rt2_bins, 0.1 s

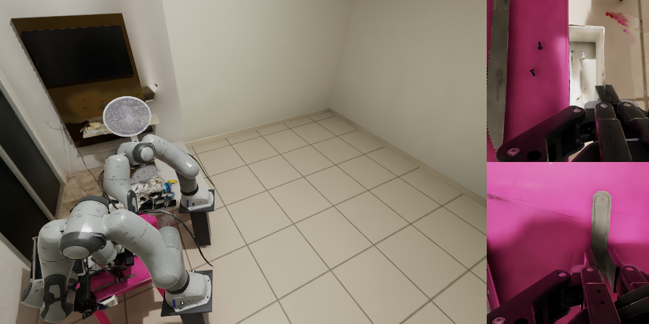R 303 217 15, -3 -1 -100, -35 94 0, 13. L 380 334 -15, -43 -15 -89, -34 94 0, 2. Camera -271 858 1240, -6 -79 -62, -100 8 0

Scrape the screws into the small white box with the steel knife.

0 126 132 128 128 128 130 255 128 128 128 128 128 128 255
